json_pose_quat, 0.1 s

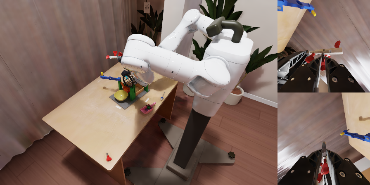R 582 29 278, 88 47 -6, -32 51 -80, 10. L 552 84 320, 96 -29 -1, 22 72 65, 10. Camera -54 745 856, 41 -59 -69, -82 -57 0
{"right": {"position": [0.582, 0.029, 0.278], "rotation": [0.670, -0.471, 0.553, -0.150], "gripper": 0.010}, "left": {"position": [0.552, 0.084, 0.320], "rotation": [0.689, 0.341, 0.622, 0.147], "gripper": 0.010}}

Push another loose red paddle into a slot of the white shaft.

{"right": {"rotation": [0.670, -0.472, 0.554, -0.149], "gripper": 0.000}, "left": {"position": [0.552, 0.074, 0.324], "rotation": [0.699, 0.334, 0.616, 0.145], "gripper": 0.000}}
